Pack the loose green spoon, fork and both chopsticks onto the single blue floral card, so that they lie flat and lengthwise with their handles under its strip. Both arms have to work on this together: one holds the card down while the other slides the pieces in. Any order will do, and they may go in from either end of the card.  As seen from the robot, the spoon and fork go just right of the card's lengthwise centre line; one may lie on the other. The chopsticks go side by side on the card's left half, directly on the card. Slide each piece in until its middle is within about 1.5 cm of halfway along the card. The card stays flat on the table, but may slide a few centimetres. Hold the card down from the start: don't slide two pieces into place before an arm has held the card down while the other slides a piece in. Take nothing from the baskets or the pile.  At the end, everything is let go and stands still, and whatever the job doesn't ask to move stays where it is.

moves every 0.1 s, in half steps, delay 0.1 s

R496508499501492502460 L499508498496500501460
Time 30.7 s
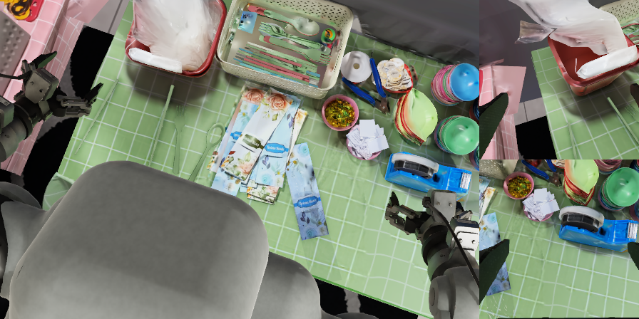C581 R581813282503582557600502492101e573721153 L426812343545558568582502443100e358720222

R491516499503484501460 L499516496493498504460
R489530493503472501460e564454524 L500524494490498507460
R482538489501466504460e574450533 L503528491485498507460
R486544483501464502467 L501528491485498507468
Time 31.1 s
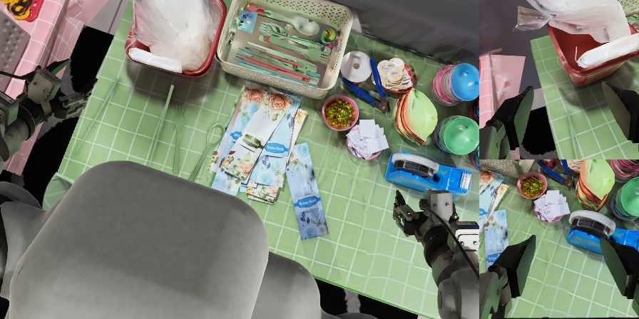C581 R578816283493580559600503507054e580716156 L426816341542564565583502444055e358721223

R484542484501464504479 L502528493486498509479
R488540489501464504493 L502530493486498509492
R491540492503464501500 L504528492485498507500
R489540491503464503500 L501530491485498507500
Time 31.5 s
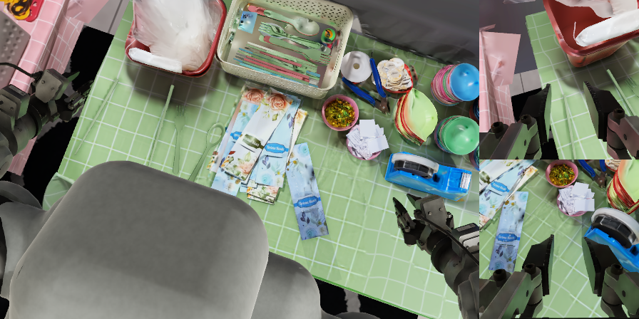C581 R574823281475578557594505534028e590713164 L425823339536573558584501446029e357723226

R487540492503464503500 L502530493486498509500
R489540493503466501500 L502530493486498509500
R490538495503466503500 L502530493485498507500
R491536497505464503500 L499532492486498509500
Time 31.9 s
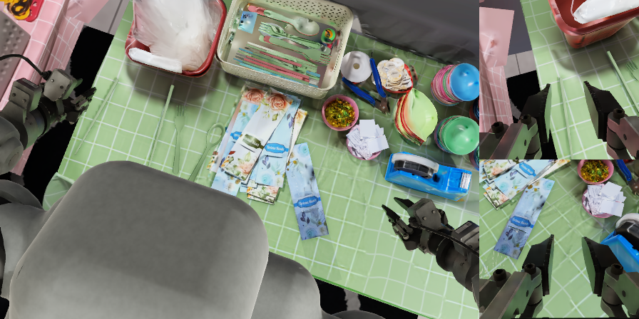C581 R570831279459576550581506558028e595717172 L425829337531581550585500447029e358726230

R491536497505466503500 L499532492486498509500e492508542
R487536498503466503500 L501532491485498507500e489504550
R487538498503466503500 L498534492484498509500
R488536502506466505500 L499534490484498509500
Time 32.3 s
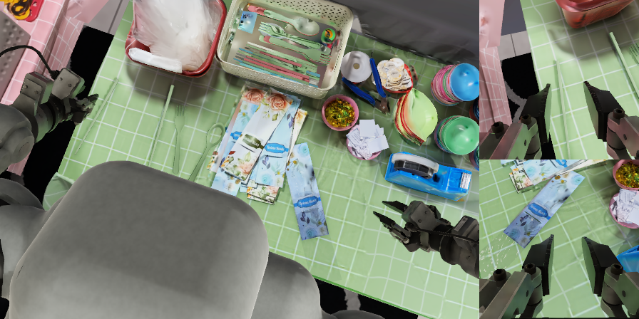C581 R566838278445574539563506578028e595727180 L425836335525588541586500449029e357728238

R487536500506466505500 L502532493486498509500e496510547
R489536499505466503500 L499532492486496509500e492504555
R489536497503464503500 L498534492484498509500
R487536498503464503500 L499534492484498509500
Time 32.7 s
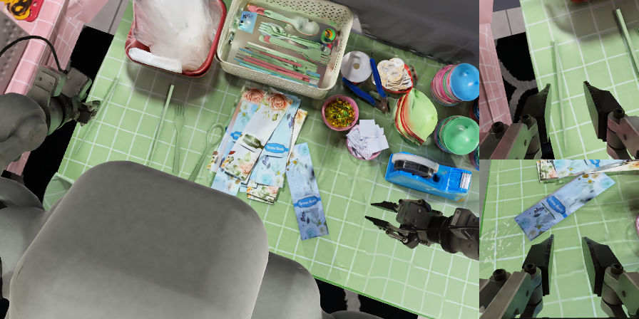C581 R562845276434570525540504592028e593737190 L424843333518593532587500451029e357731246

R488534502505468503500 L498530494488498508500e493496565
R494522502503482501500 L499520496493500504500
R496520501501484502500 L497518497493500504500
R494520495503480501500 L498520492491500505500e498494547
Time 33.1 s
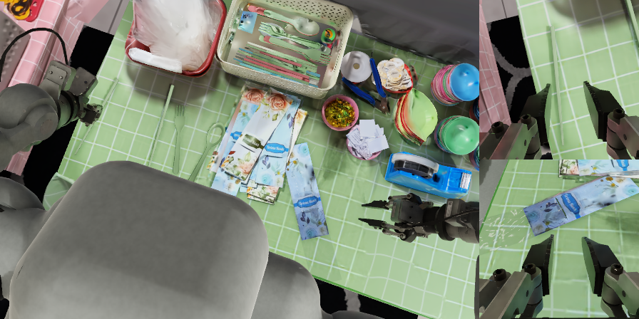C581 R560850276429569513521502598028e591744200 L424848331514596524588499452029e357732255

R490518501503482501500e503508543 L497516497492500507500e496490552
R495516497501486502500e510500537 L496514499494500506500
R497514499501488502500 L499512498
R497512499500490500500 L497510497497500503500e499492530
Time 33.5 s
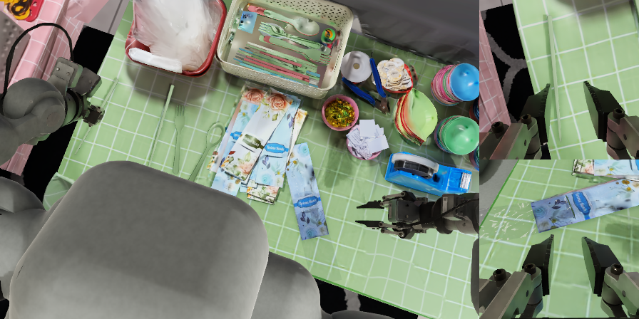C581 R558853276427568507510501600028e591746207 L424851330511597520588500452029e357731262

R493510498500490500500 L499510496495498504500e498488539
R495510497501490502500 L496510501495500504500
R495510497503488501500e508496531 L497510499
R497508499500494500500e514488523 L497506497
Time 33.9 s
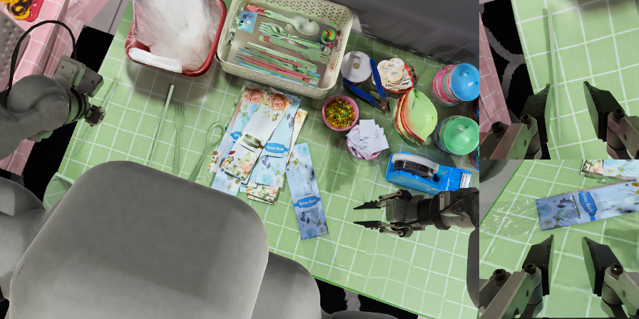C581 R558855275426567502502500600028e590748212 L424853330509598517588500453029e357730267

R504502499 L501504497e497488524
R506502498 Le497488524
R504500501 L494500502
hold
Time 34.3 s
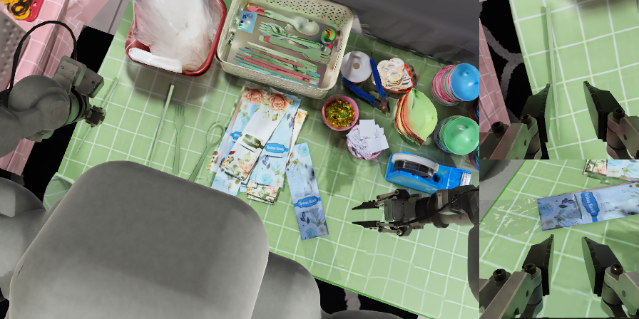C581 R557856275425567499499500600028e592747215 L424853329509598516588500453029e356729270

hold
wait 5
R473510509500492500516
R447522517500486500516
R445516518503488501512
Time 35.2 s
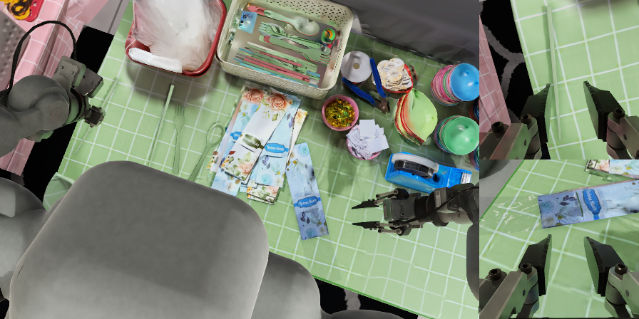C581 R555857276426567497497501600036e591747216 L424853329509598516588500453029e356728271

R449516516501488502500 Le496480535
R447522517500484500500e485512547 Le497476543
R445516520501486502500e491508543
R452516513500486500500
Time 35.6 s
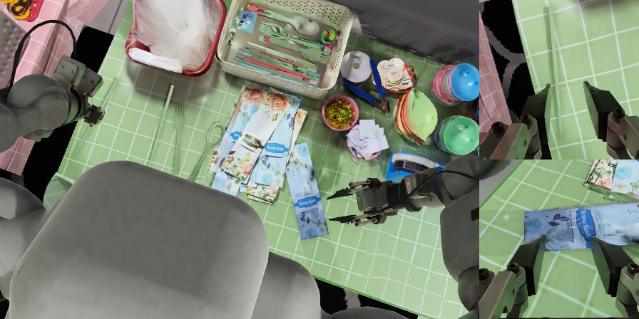C581 R544861279426567490487500599044e587751224 L424853330508598516588500453029e355726274

R447522517499486498500
R445516518501488502500 Le500478538
R470522512 Le499476542
R496536501 L494500502
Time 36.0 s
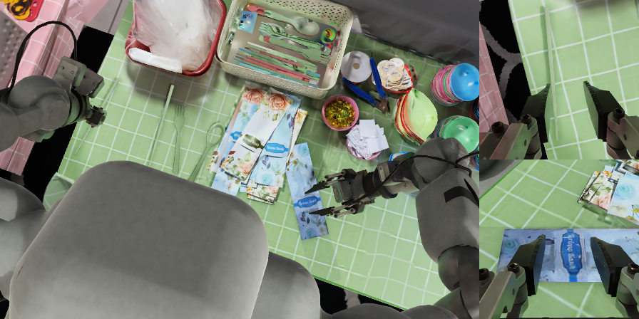C581 R535865282427567485479500598044e583754231 L424853329509598516588500453029e355724277

R494532500e486504528
R496522499e495500523
R501514497 Le502486527
R497508499 Le501482529
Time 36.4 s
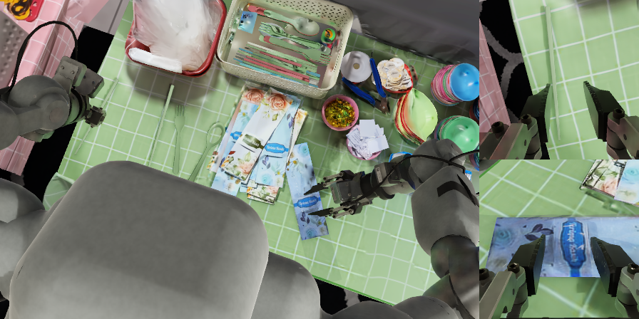C581 R535870282427567484479500598044e580755235 L424854329509598516588500453029e355723278

R494502502500500500484 L494498502
R494502502500500500484 L498500501
R496502499500498500489
R497502497
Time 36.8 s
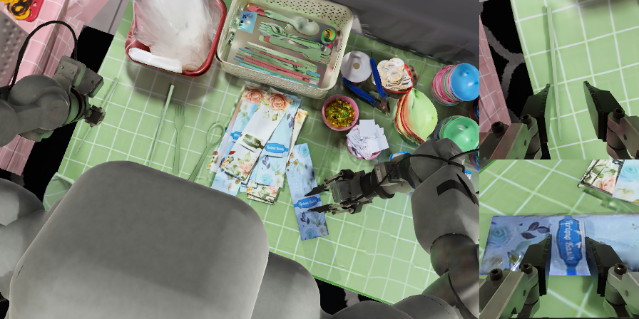C581 R535870283427567485480500598031e580755236 L424853329509598516588500453029e355721281

R497502497
R497502497
R497502497
R497502497
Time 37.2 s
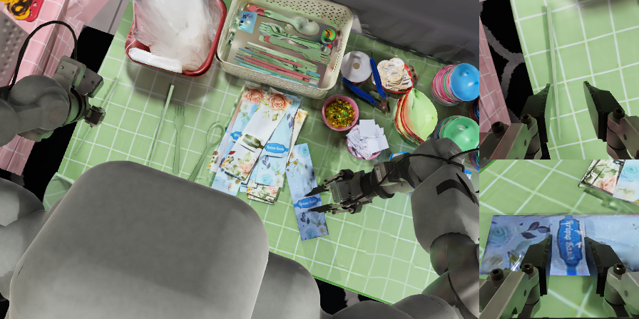C581 R535870283428567484479500598031e580755236 L424854329509598516588500453029e355721282

R497502497
R494502495500506500500
R492504496500510500500
R491504492501518502500
R491502490500522500500
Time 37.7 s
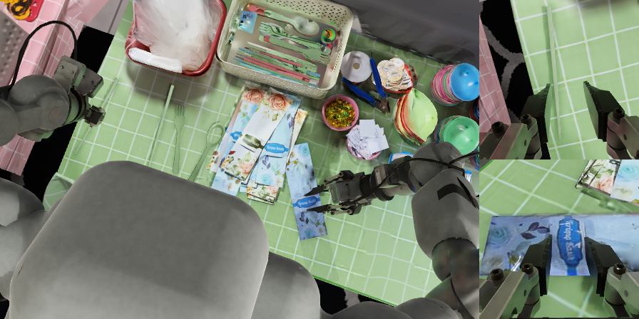C581 R534870283427567489484499599031e581755233 L424854329509598516588500453029e355721282

R490502488498524501500 Le504492518
R489502487498522501500 Le502490520
R489502487498522501500
R491502486498524501500
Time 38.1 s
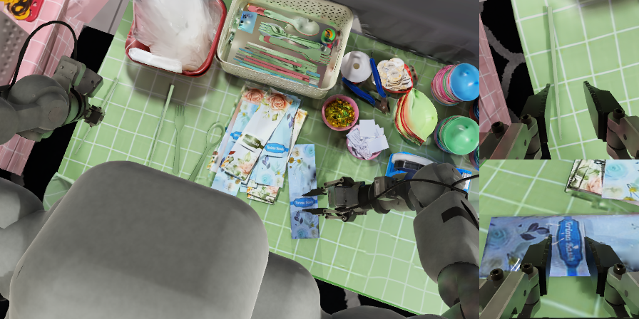C581 R532870283426567501501499600031e583754224 L424853330509598516588500453029e355720284

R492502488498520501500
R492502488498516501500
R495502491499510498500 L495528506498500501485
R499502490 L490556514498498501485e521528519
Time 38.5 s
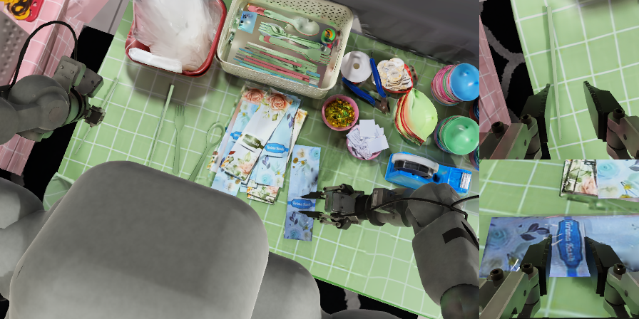C581 R531870282426567511515500599031e585753217 L424854330509598516588500453027e356720284

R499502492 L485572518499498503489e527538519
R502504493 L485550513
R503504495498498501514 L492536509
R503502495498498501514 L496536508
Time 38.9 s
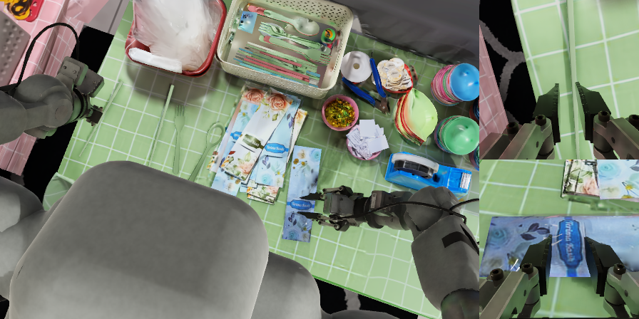C581 R531870282427567512516499599032e585753215 L421865332508599515589500454014e360726286

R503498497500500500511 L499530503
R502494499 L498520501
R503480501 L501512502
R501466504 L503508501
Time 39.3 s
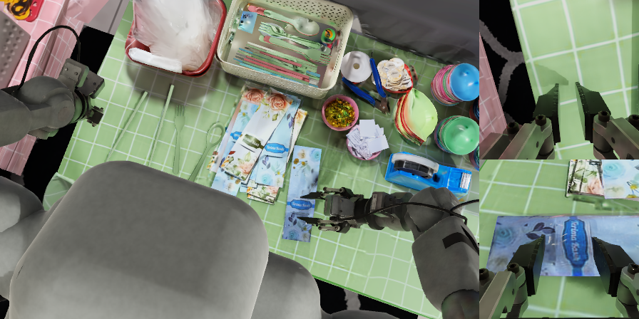C581 R531870281427567511515500599044e586752214 L421870333507599515589501454014e362729287

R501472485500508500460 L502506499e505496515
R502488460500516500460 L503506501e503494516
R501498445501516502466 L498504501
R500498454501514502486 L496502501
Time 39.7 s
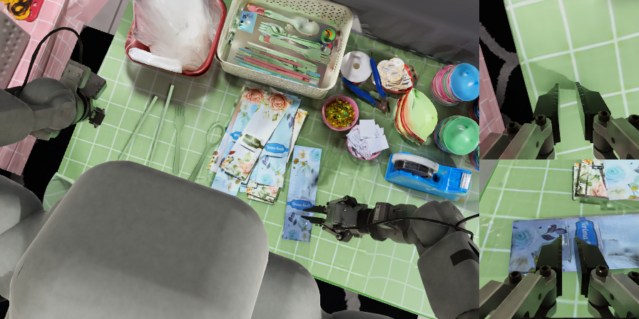C581 R532867276428568516522500597007e589748207 L421871333508599515589500454014e363729288

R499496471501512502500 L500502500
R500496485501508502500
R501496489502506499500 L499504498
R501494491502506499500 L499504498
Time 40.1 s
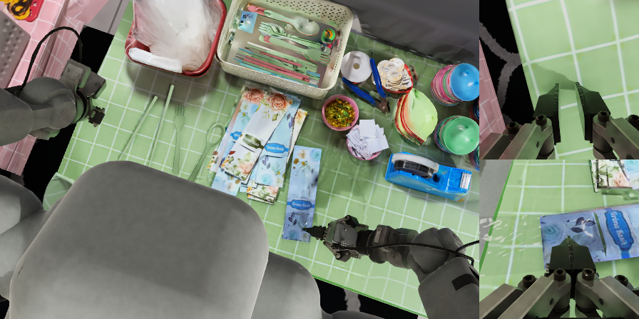C581 R532867269429567521529501596000e590746200 L421871333508599515589500454014e363729289

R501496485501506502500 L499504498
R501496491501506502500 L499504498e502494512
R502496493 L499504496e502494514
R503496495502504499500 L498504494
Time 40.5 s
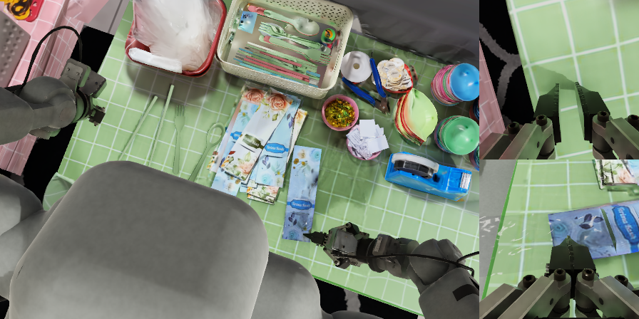C581 R532867266430567524532501595000e590744197 L422871334508598516589500454013e363729290

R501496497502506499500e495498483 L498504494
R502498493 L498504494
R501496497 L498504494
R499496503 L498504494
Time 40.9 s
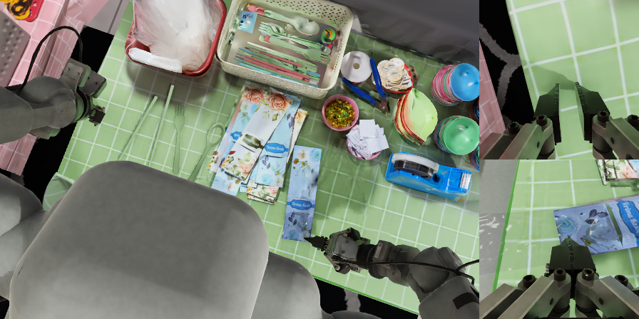C581 R533867264431568525535500594000e590743194 L422871334508598516589500454013e363729290

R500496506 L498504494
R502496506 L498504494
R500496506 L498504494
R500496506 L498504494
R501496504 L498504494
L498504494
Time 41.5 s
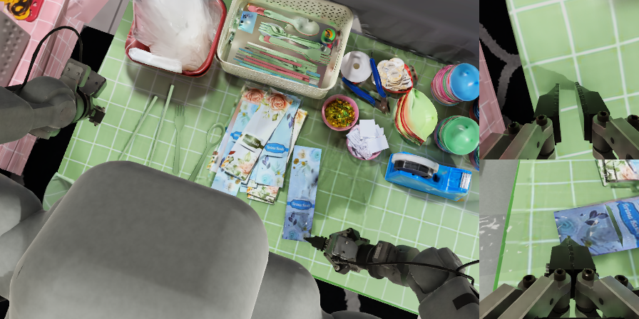C581 R533867264431567526535500594000e590743194 L422871334508598516589500454013e363728290

L498504494
L498504494
L498504494
L498504494
L498504494
L498504494
L498496494
L500486494
L512472490
L527460487
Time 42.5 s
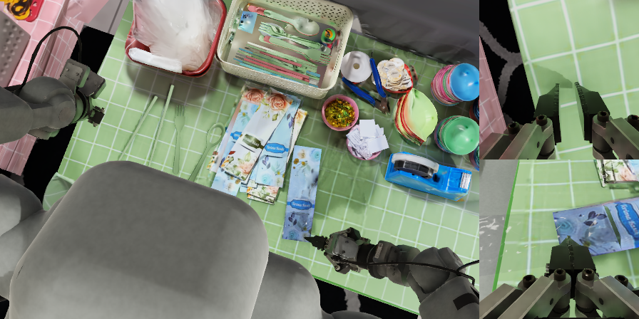C581 R533867265431567526535500594000e590743194 L421870333507599515589501454013e362728290

L548466480501504497500
L558476477
L562490472
L566496471497504499500
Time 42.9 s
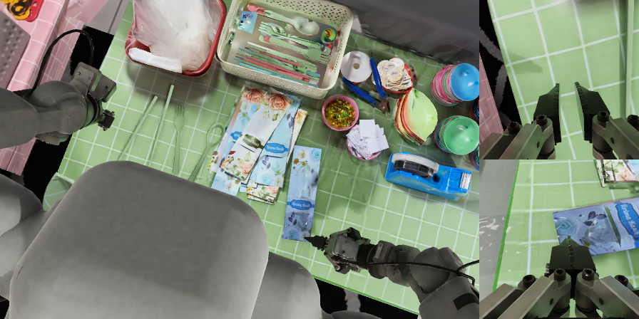C581 R533867265431567526535500594000e590743194 L427865330507598516588502453013e362727290

L544498480
L536502487
L531508486
L536508482e516514512
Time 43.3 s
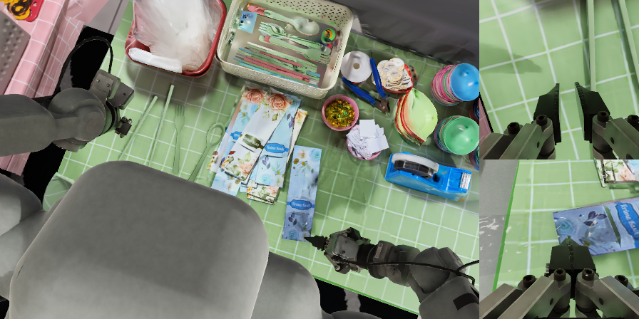C581 R533867265431567526535500594000e590743194 L436865326507599515587501452013e365731290

L524514488e515510514
L516516497
L511516496
L508510498
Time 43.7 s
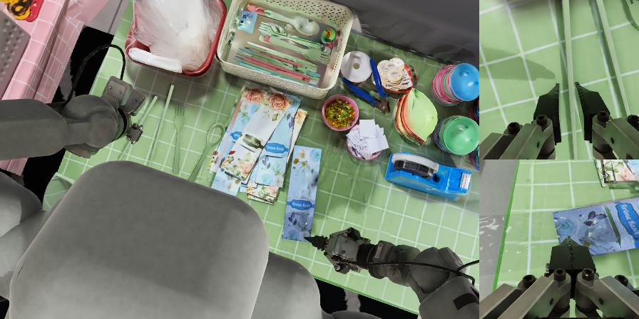C581 R533867265431567526535500594000e590743194 L442868323508599515587500451013e368734292

L503510501
L503512501
L502510499
L502508499
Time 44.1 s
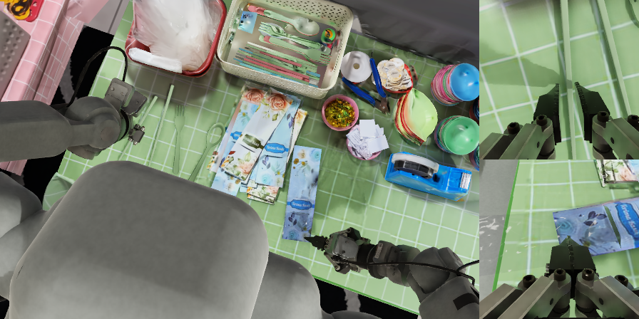C581 R533867265431567526535500594000e590743194 L442870323508599515587501452013e369736292

L502506499e504498511
L502506499e504496511
L503506501
L503504501
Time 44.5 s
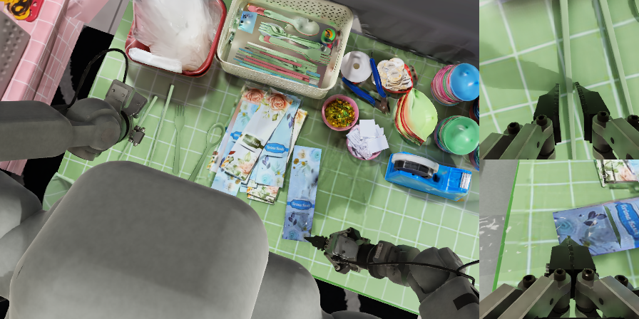C581 R533867265431567526535500594000e590743194 L442871323508599515587501451013e370736293

L504502499
hold
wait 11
L504502499
L504502499500502500487
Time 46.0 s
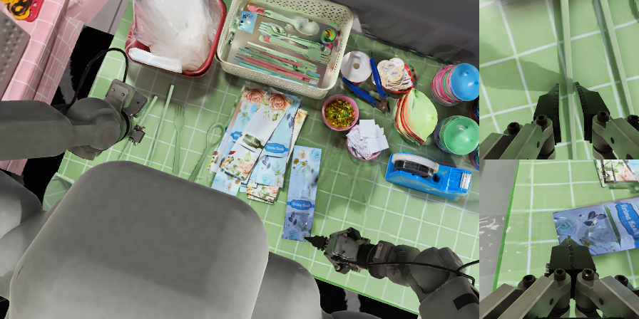C581 R533867265431567526535500594000e590743194 L442872323508599515587501451013e370736293

L503502497500502500487
L503502497499502498493
hold
hold
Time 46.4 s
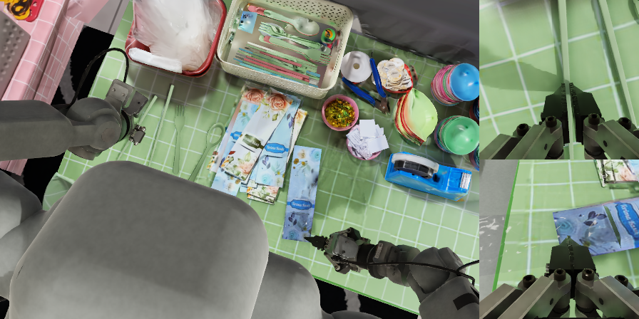C581 R533867265431567526535500594000e590743194 L442872324508599515587500451004e370736293

hold
R497508503 L501486497
R495514504 L503474497
R493516504 L522456497500496500497
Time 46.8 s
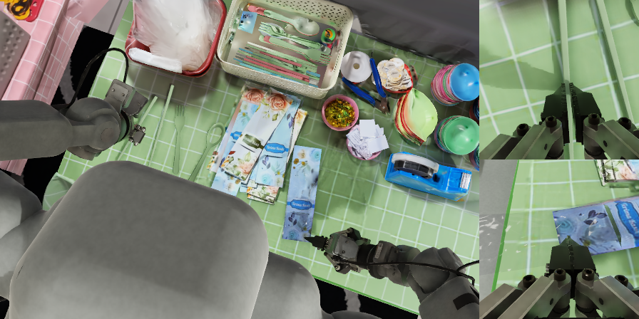C581 R533867265431567526535500594000e589744194 L442871323508599515587500451004e370736293

R496516501 L542446501502494499497
R498512501 L569458499503494497497
R498508501 L580476495501494496497
R498506501 L584486492499494496497
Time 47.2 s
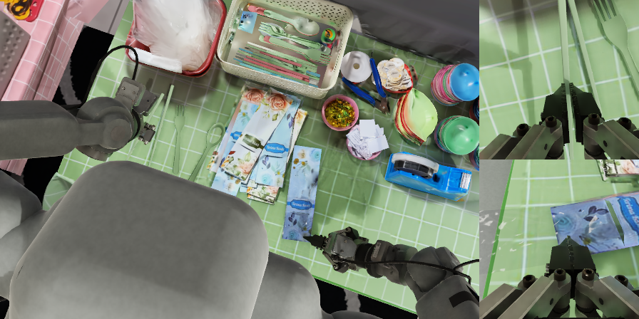C581 R532870265431567526535500594000e588745195 L448864322506599516589502454004e370736294

R496506499 L578490500501494497497
R496506499 L579494498501494497497
R496504499 L577496497501492497497
R496504499 L575496499501492497497
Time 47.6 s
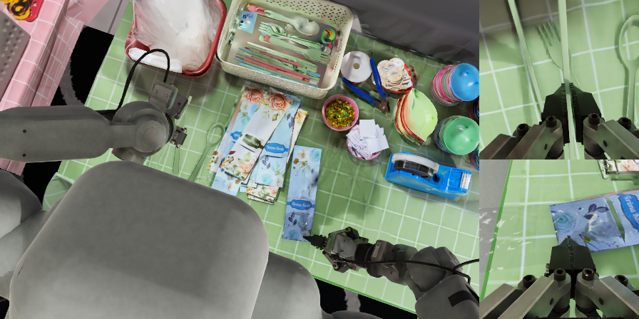C581 R533870265431567526535500594000e588746196 L465862320507598516591500459004e380745294

R496504499 L575498499501492497497
R496504499 L575498499501492497497
R498504501 L575498497501494497497
R500504500 L575498499501494497497
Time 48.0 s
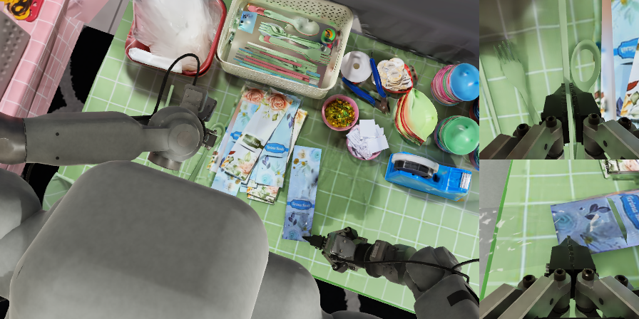C581 R532871265431567526535500594000e587746196 L480862319508598517593499463004e391753294

R500504500 L573498500500492500497
R500504500 L573498500500492500497
L575496499501492497497
L573498498501492497497
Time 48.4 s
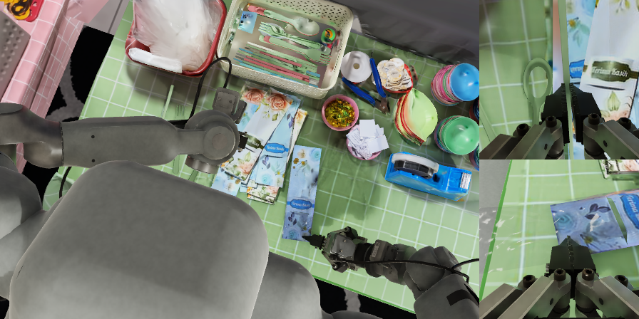C581 R532871265431567526535500594000e587747196 L495862317507598517595499468004e403759294

R501504497 L573498498499492498497
L573498500500492500497
L571498500502492499497
L573498498501494497497e569516486
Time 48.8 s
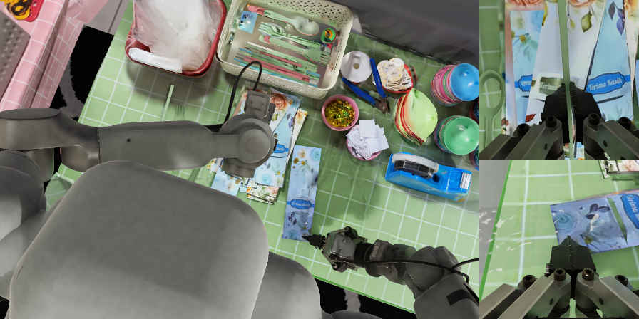C581 R532871265431567526535499594000e587747196 L508862316507598517596498472004e415763293

L571500498502494499497
L571502498500492500497
L565502498500492500497
L540500506
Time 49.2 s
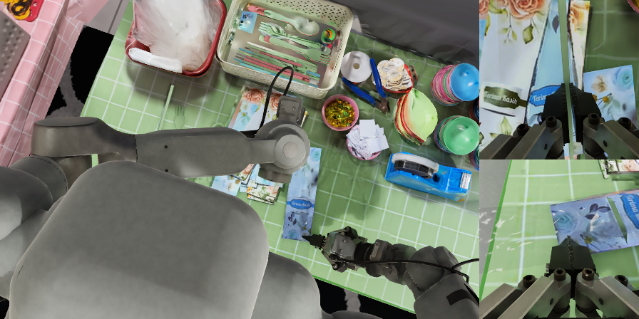C581 R532871265431567526535499594000e587747196 L525862314507598518597497477004e430766290

L531504505502496499497
L529508505e535492512
L534508500500496500497e536490514
L527506504
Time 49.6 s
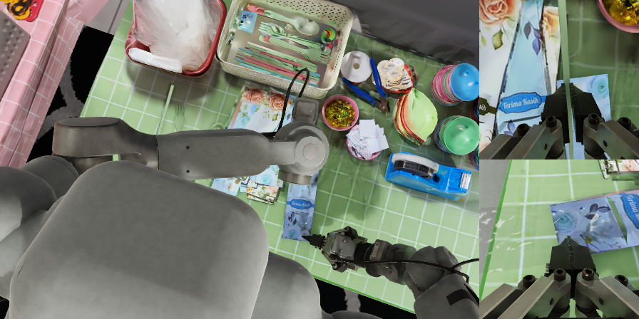C581 R532871265431567526535499594000e587747196 L532863314507598518598497481004e438766290

L520506502
L509504503
L505506503
L507508502502498499497e509492514
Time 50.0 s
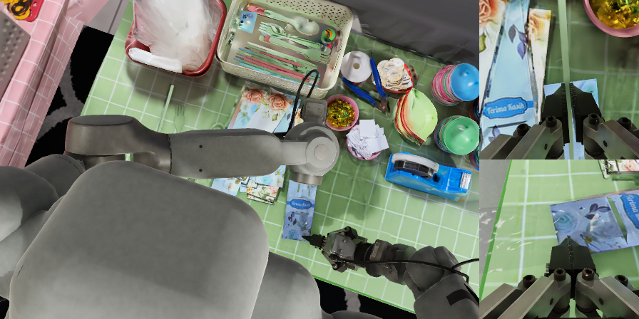C581 R532871265430567526535499594000e587747196 L535865314506598518598497481004e443765290

L507508502e510490518
L506506505
L508508504
L507508502
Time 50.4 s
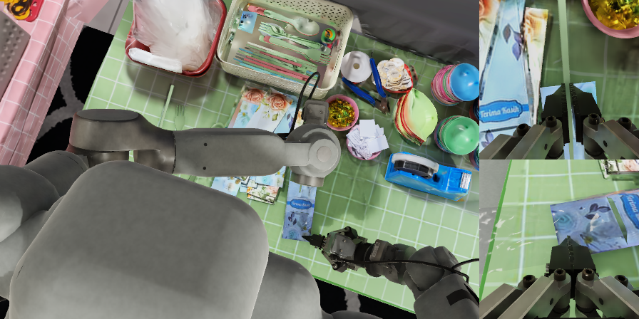C581 R532871265430567526535499594000e587747196 L536867314506598519598497482004e444764292

L505504503
hold
L503498501e501494510
L503498503e499494511
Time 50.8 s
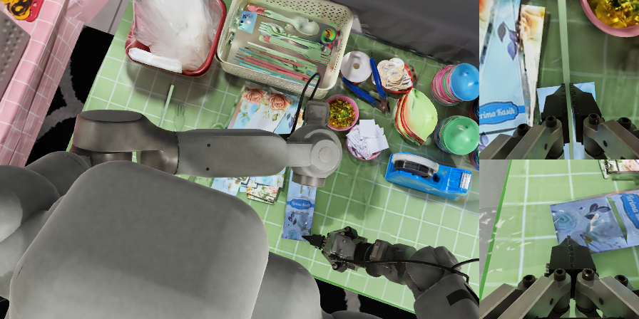C581 R532871265430567526535499594000e587747196 L536868313506598519598497482004e446764292

L502498506
hold
hold
hold
hold
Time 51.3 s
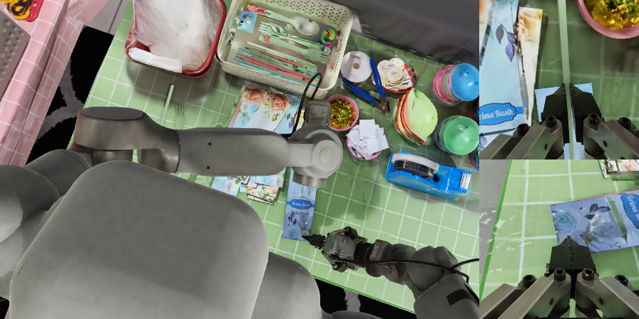C581 R532871265430567526535499594000e587747196 L537867314507598519598497482004e446763293

hold
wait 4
L495510504499508498497
L490520509499514498497
L485516507506508498497
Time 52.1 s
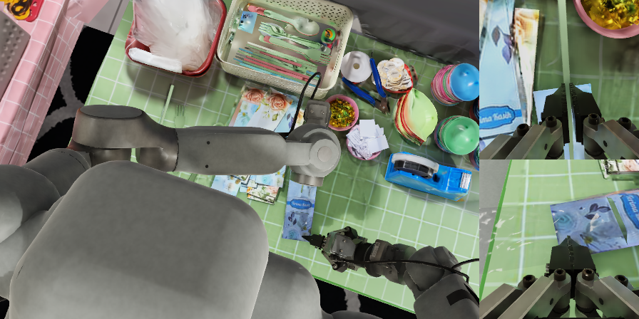C581 R532871265430567526535499594000e587747196 L536869314508598518598496478004e445763294

L494506502512502498497
L500502485506502498497
L498502482
L493500479498498501497
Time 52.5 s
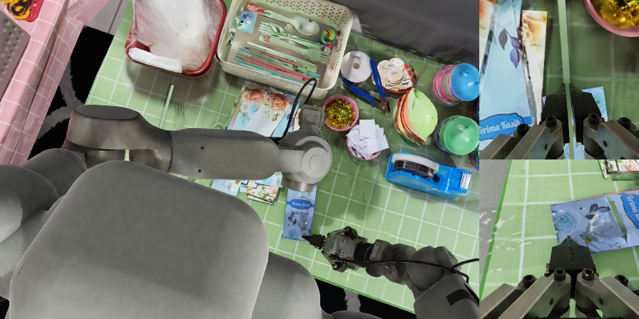C581 R532871265430567526535499594000e587747196 L535870315510597523597496476004e443763293

L489498472498494501497
L487498458498492501497
L485500452498492501497e486508488
L485500446499492498497e484508484
